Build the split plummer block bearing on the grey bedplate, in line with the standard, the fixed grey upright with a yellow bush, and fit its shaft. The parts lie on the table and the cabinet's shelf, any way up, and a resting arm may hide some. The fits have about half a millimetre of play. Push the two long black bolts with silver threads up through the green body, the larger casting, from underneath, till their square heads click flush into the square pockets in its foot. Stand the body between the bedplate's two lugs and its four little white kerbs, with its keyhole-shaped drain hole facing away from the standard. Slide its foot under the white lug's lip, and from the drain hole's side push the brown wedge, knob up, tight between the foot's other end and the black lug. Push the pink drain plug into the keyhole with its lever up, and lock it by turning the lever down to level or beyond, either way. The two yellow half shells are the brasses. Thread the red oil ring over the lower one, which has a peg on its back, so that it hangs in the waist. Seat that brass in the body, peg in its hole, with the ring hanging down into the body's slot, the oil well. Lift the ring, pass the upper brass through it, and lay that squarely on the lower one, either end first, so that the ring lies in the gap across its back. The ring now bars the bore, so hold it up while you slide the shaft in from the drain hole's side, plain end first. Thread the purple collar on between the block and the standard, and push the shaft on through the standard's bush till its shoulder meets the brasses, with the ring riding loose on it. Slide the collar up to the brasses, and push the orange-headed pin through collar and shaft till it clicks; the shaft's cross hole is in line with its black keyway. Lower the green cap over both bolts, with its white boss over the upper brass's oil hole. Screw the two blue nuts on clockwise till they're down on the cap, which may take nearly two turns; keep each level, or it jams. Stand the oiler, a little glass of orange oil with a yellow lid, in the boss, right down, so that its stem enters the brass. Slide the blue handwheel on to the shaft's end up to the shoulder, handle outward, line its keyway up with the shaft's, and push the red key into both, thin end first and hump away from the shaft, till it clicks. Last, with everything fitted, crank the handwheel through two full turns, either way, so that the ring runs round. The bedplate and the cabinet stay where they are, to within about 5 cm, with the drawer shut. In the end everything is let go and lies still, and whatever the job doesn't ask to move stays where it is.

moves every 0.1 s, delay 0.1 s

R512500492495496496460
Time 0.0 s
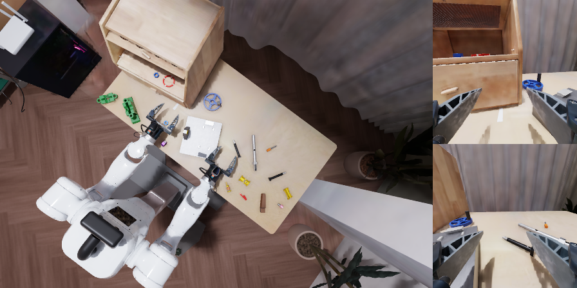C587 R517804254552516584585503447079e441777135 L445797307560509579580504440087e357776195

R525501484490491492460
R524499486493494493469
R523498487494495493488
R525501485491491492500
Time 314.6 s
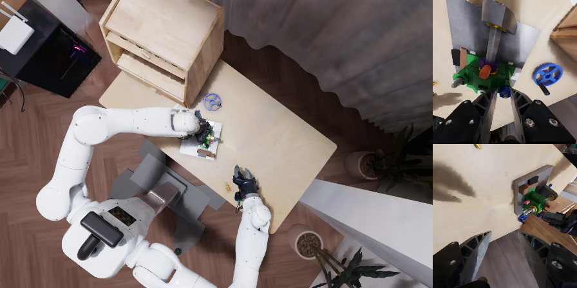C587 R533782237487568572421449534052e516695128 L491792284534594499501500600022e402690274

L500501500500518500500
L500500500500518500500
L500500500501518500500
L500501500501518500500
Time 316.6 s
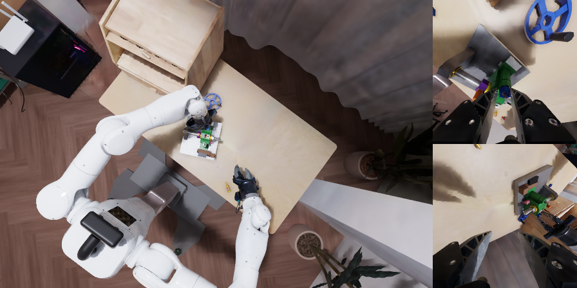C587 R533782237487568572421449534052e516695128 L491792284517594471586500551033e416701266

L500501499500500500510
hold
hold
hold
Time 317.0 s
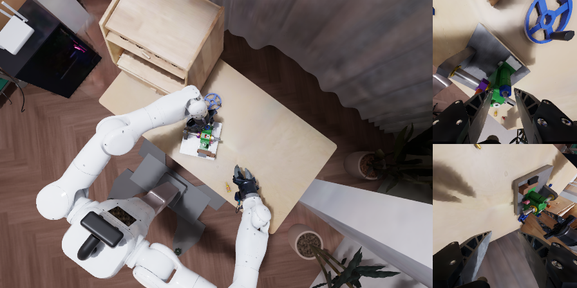C587 R533782237487568572421449534052e516695128 L491792284518594471585500553038e415699267

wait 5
L500500501500493500500
L500499501500485500500
L498499499500483500500
L499500497499484500500
L499500496499484500500
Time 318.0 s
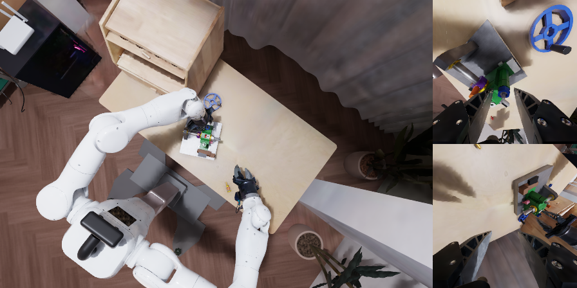C587 R533782237487568572421449534052e516695128 L491792284524594476571500570038e412695269

L500500497500484500500
L500499496499484500500
L500499496499484500500
L499499498499484500500
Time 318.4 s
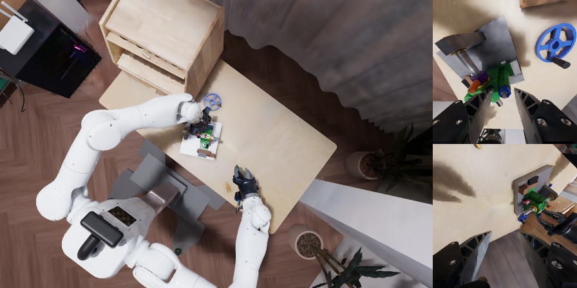C587 R533782237487568572421449534052e516695128 L491792284530594484548500588038e408691271

L500500497499483500500
L500500497500483500500
L501500496500484500500
L501500497499484500500
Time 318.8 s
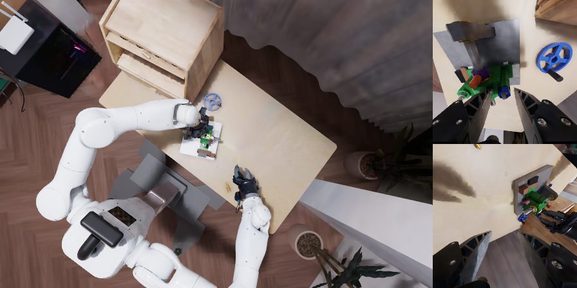C587 R533782237487568572421449534052e516695128 L491792284533594492527499596038e405689272

L501500497499484500500
L500500497499483499500
L500500496499483499500
L500501497499491500500
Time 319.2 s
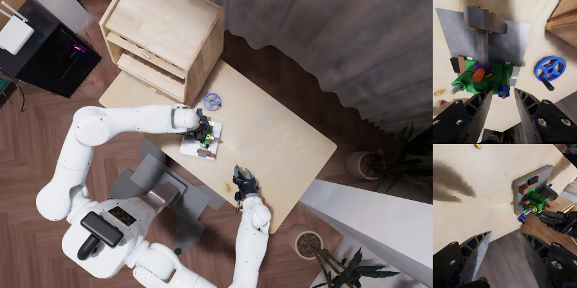C587 R533782237487568572421449534052e516695128 L491792285534594500500500600038e402689273

L501500496
hold
hold
L501500499500500500495
L501500499500500500495
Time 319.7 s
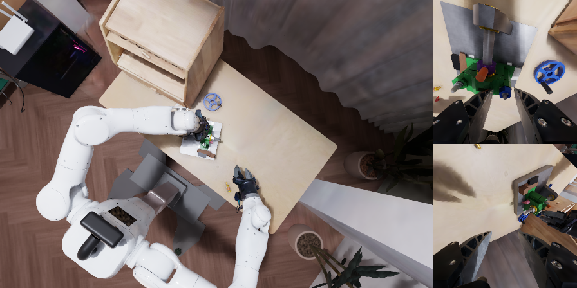C587 R533782237487568572421449534052e516695128 L491792284534594500499500600037e402689274

L501500499500500500495
L501500499500501500495
L500500500500501500495
L500500501500500500495
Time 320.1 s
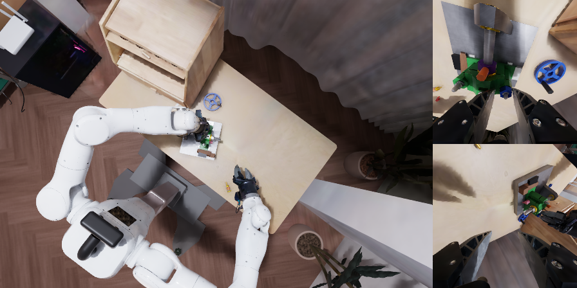C587 R533782237487568572421449534052e516695128 L491792284534594500499500600029e402689274

L500500501500500500495
L500500500500500500495
L500500500500500500495
L500500500500500500495
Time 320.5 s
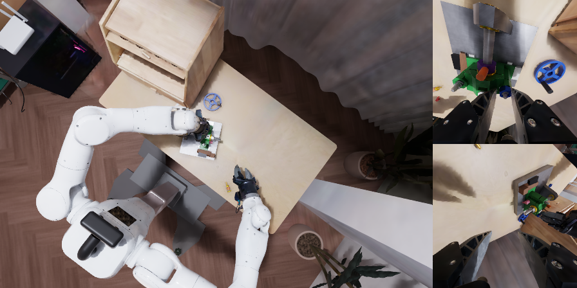C587 R533782237487568572421449534052e516695128 L491792284534594500499500600023e402689274

L500500500500500500495
L500500500500500500495
L500500500500500500495
L500500500500500500508
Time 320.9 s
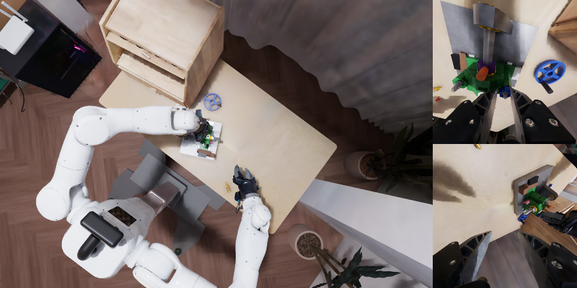C587 R533782237487568572421449534052e516695128 L491792284534594500499500600022e402689274

hold
hold
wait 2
L500500499500507500500
L500500499500514500500
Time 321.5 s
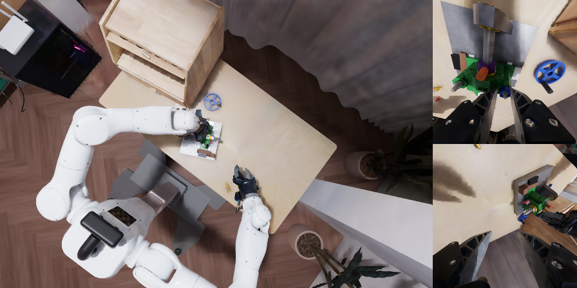C587 R533782237487568572421449534052e516695128 L491792284534594499504500600022e402689273

L500500500500516500500
L500500500500517500500
L500500500500517500500
L500500500500516500500
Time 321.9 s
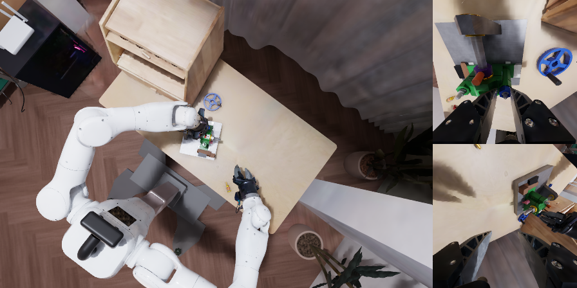C587 R533782237487568572421449534052e516695128 L491792284532594489532500595022e405690272

L500501500500516500500
L500501500500516500500
L500500500500516500500
L500500500500516500500
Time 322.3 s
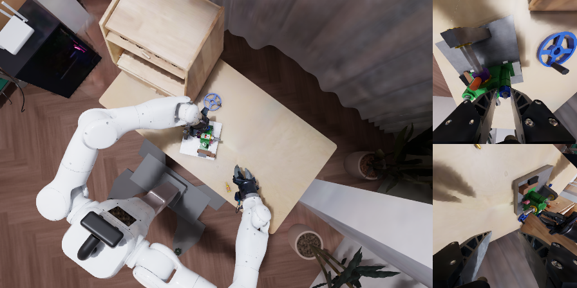C587 R533782237487568572421449534052e516695128 L491792284530594483551500586022e408691271

L500500501500516500500
L500500501500516500500
L501500501500509500500
hold
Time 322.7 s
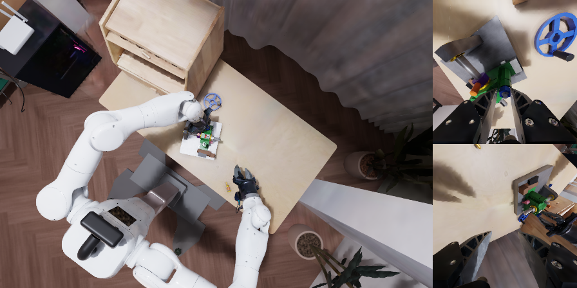C587 R533782237487568572421449534052e516695128 L491792284525594477567500574022e411694269

hold
hold
hold
L500500500500500500514
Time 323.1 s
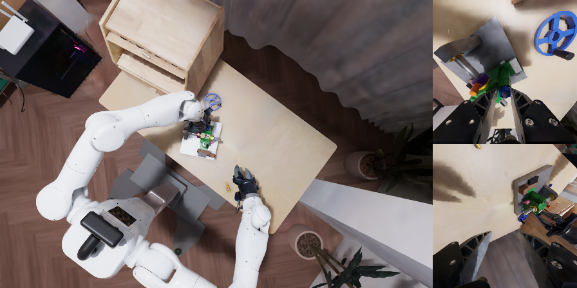C587 R533782237487568572421449534052e516695128 L491792284525594477568500574024e411694269

L500500500500500500509
hold
hold
hold
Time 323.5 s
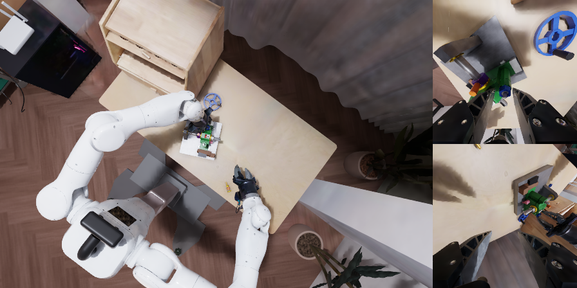C587 R533782237487568572421449534052e516695128 L491792284525594477568500574031e411693269

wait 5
L497490502500500500508
L494481505500500501508
L481482509502498503505
L469490508505497506500
L475496504503498505500
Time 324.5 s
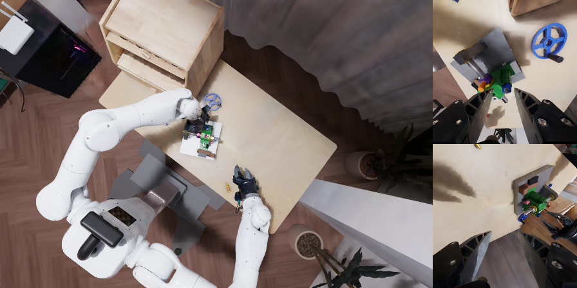C587 R533782237487568572421449534052e516695128 L484786286522596481566500575039e408687270

L475501502503498505500
L467506505505497507500
L466506505505497507500
L466509504505497507500
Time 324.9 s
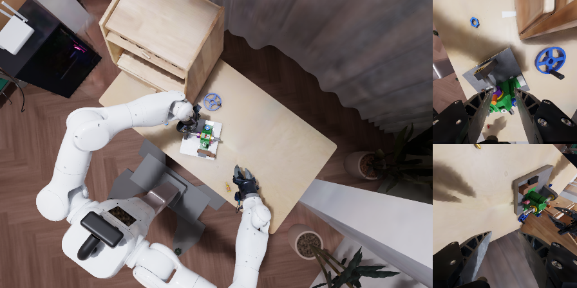C587 R533782237487568572421449534052e516695128 L473787288514598487564501577039e403680270

L465511504505497508500
L466511503505497508500
L467513504505497507500
L467515504505497507500
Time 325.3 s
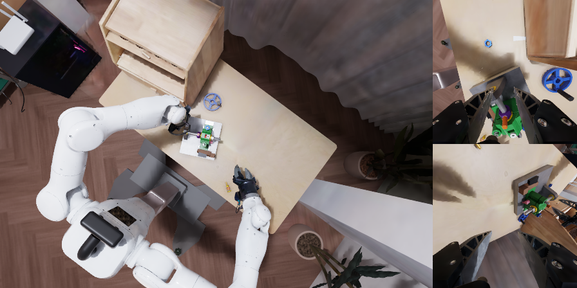C587 R533782237487568572421449534052e516695128 L460792290504600496560501580039e401677269

L468515504504497507500
L470516503504497506500
L470518504505497506500
L472517502504497506500
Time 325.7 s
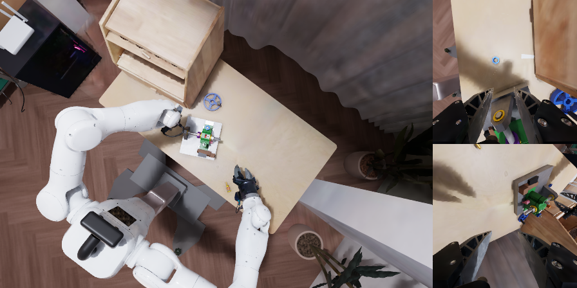C587 R533782237487568572421449534052e516695128 L446800292494600504557500582039e400677270

L482511501502498504500
L486509501501498503500
L486510501502498503500
L485511500501499503500
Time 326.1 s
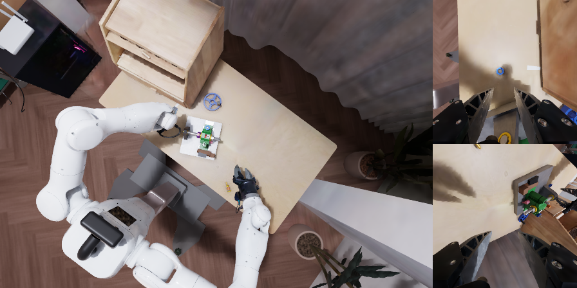C587 R533782237487568572421449534052e516695128 L441803292490599506555500584039e400678270

L488509500501499502500
L491507501
L491505500501499502500
L492505500
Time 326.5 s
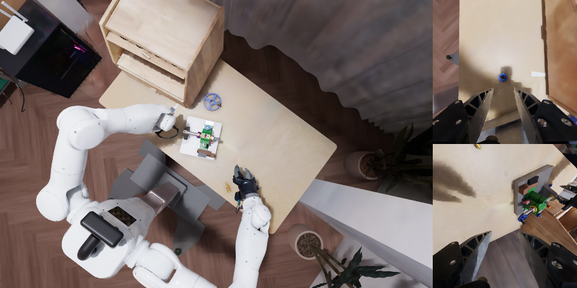C587 R533782237487568572421449534052e516695128 L437806293488599508554500584039e400679271

L493505500500499502500
L493505500501499502500
L494504500
L496503499
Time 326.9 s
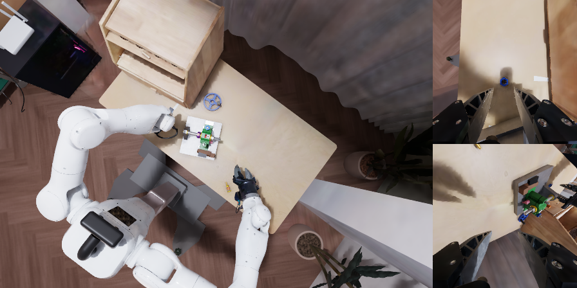C587 R533782237487568572421449534052e516695128 L435808293486599509554500584039e400680271

L497501499
hold
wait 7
L499510501
L498518502
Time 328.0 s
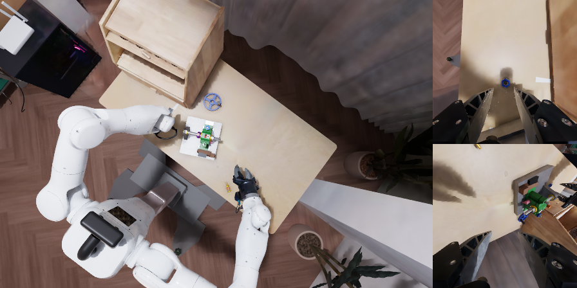C587 R533782237487568572421449534052e516695128 L434810293486599509553500585039e401682271

L497519501
L499515501
L500512501
L500510501
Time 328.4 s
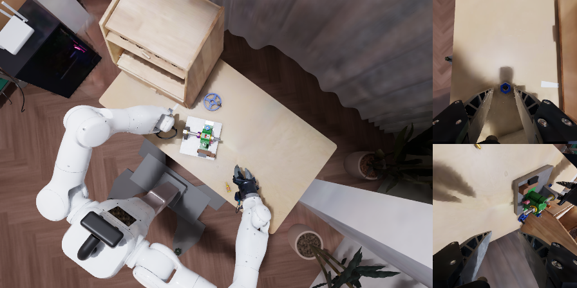C587 R533782237487568572421449534052e516695128 L433816293485599509553500585039e402685273

L501508501
L501508500
L500508500
L500508501
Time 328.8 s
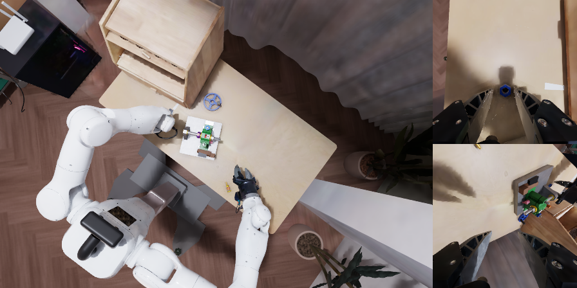C587 R533782237487568572421449534052e516695128 L433819294486599509553500585039e402688273

L500506501
L501503500
hold
hold
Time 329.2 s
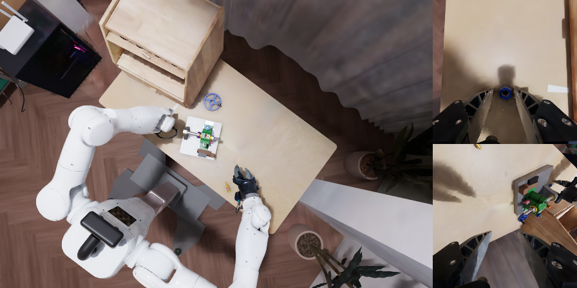C587 R533782237487568572421449534052e516695128 L433820294486599509553500585039e403689273

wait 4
L501500500500499500461
L500500500500499500461
L500500500500500500476
L500500500500500500479
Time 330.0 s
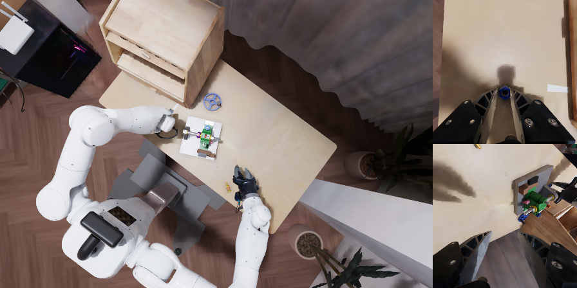C587 R533782237487568572421449534052e516695128 L433821294486599509553500585021e403688273

L500500500500500500479
L500500500500500500479
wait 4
L500488500
L500476500500499500490
L502475500501491499490
L503481498501484497490
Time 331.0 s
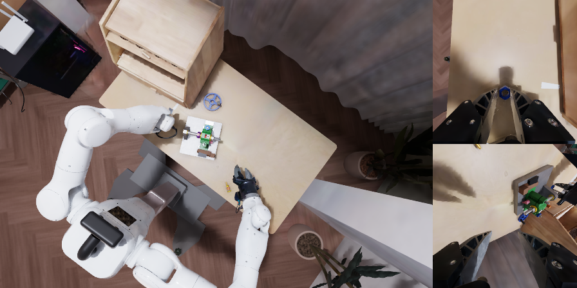C587 R533782237487568572421449534052e516695128 L433813294485598509548499588021e401685273

L505486497501482496490
L505489498501481497490
L506490497500482497490
L506490498501482497490
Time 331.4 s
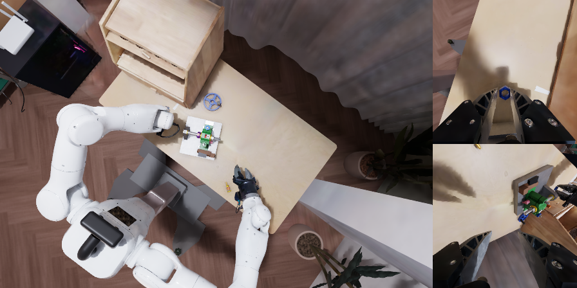C587 R533782237487568572421449534052e516695128 L436808293488599507519496598021e396682274

L505490499501482497490
L505490498501482497490
L505490498501482497490e500490496
L506490497501483497490e503488493
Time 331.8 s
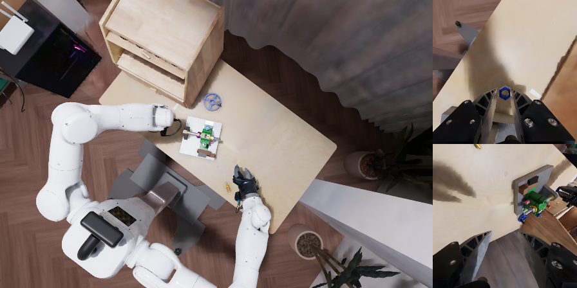C587 R533782237487568572421449534052e516695128 L438804291491599505491495599021e394680274

L504490501502483497490
L503490499501482497490
L503490499500482498490
L505490499500482498490e504490493
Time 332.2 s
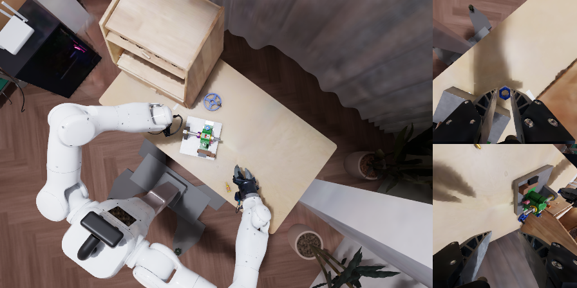C587 R533782237487568572421449534052e516695128 L440800290493600503464495593021e394676272

L505490500501482497490e505489492
L504490502502482498490
L502491500500482498490
L504491499500482498490
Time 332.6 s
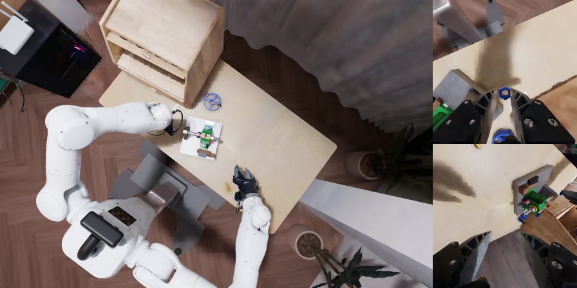C587 R533782237487568572421449534052e516695128 L442797290496600502443496582021e395673270

L504491500500482498490
L504490499500482498490
L504490499500482498490
L504491499500482498490
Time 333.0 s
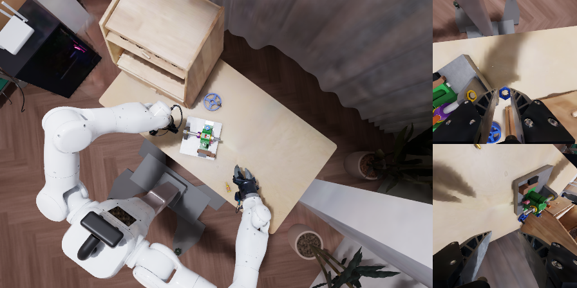C587 R533782237487568572421449534052e516695128 L444793289499600501422499563021e395670268

L504492499500482499490
L505491499500482499490
L503494500500490499490
L501498502e496500502
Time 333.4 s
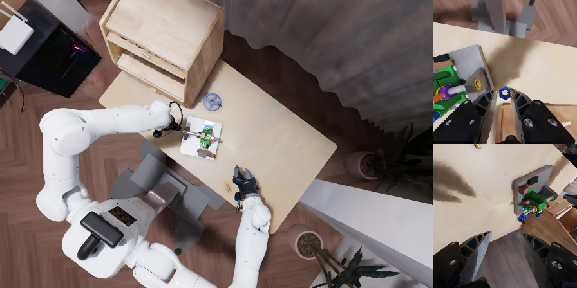C587 R533782237487568572421449534052e516695128 L446790288500600500410500544021e395668266

hold
hold
hold
L503496500500492499490
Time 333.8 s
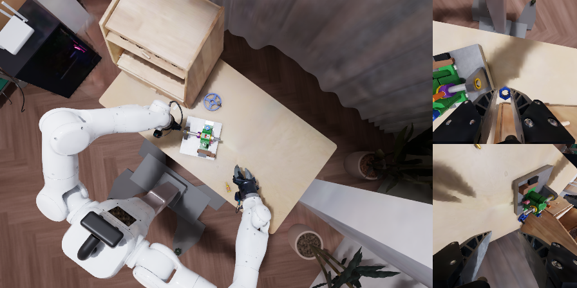C587 R533782237487568572421449534052e516695128 L446790288500600500410500544021e395668266

L505493498500484498490
L507491497499482498490
L507492496499482499490
L508491497499482498490
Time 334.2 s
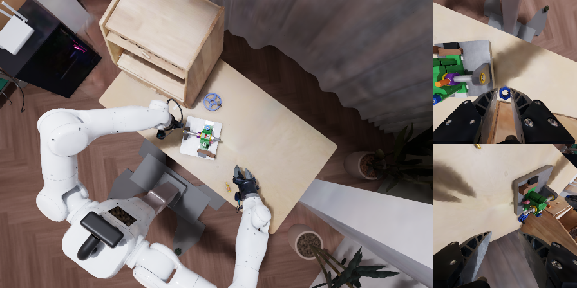C587 R533782237487568572421449534052e516695128 L448787287503600499401503515021e395666266

L508491496499482498490
L508492495498482498490
L509493494498483499490
L511494494498482499490
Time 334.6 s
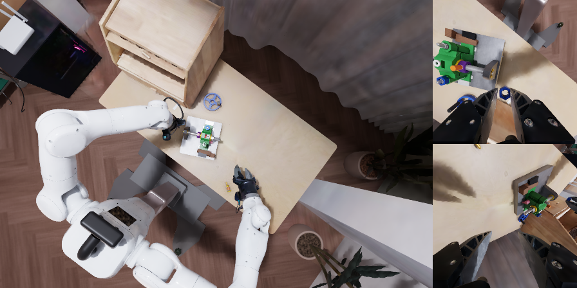C587 R533782237487568572421449534052e516695128 L452784285505600498401505487021e394666265

L513494493498482498490e498503503
L514496492498482498490e499504504
L515497490497482498490
L517498489498483499490
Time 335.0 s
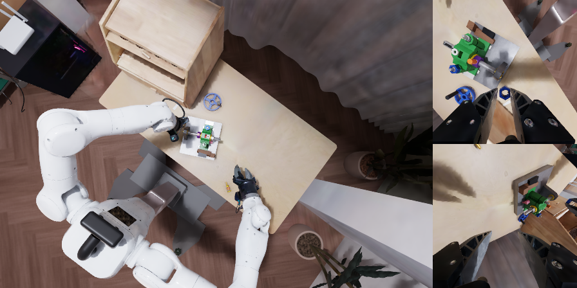C587 R533782237487568572421449534052e516695128 L458782282508600497408506460021e395667266

L518499488498483499490
L520501486497482499490
L521501486497482499490
L523502484497483499490
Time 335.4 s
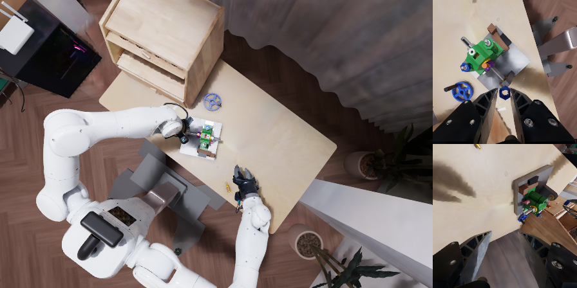C587 R533782237487568572421449534052e516695128 L464782278510599496421505439021e398669266

L525503484497483499490
L526504483497483499490
L526504482497482499490e510515504
L516502489498490499490e504511504
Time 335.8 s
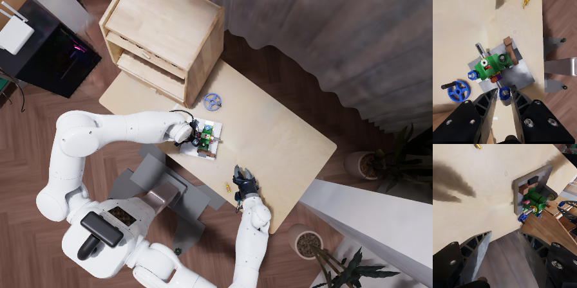C587 R533782237487568572421449534052e516695128 L475784271512599495441503419021e403673266

L514502489498492498490
L516502490498488499490
L516503488497490500490
L510501493499495499490
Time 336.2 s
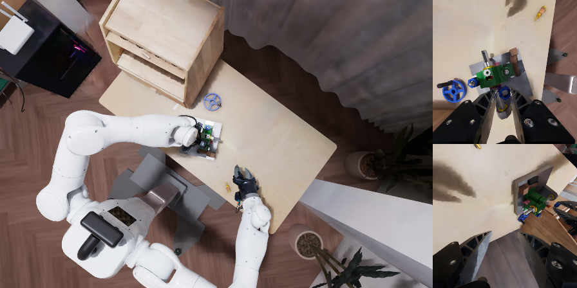C587 R533782237487568572421449534052e516695128 L480785267514599494453502412021e405677266

L508501495499495499490
L508501493498494500490
L509501493499495500490
L508501494499496499490
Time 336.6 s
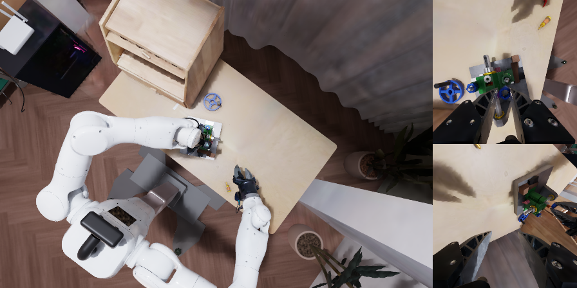C587 R533782237487568572421449534052e516695128 L483786265515599494460501408021e408679266

L507501494499496499490
L506501495499495500490e508497493
L506501495499496500490e509496491
L504501500
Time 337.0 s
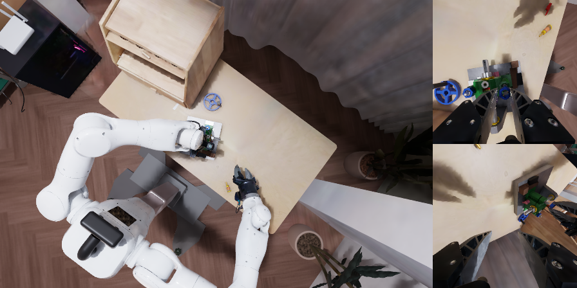C587 R533782237487568572421449534052e516695128 L486786263516599493465499406021e409679265

L502500500
hold
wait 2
L501500500500508500490
L500500500500518500490
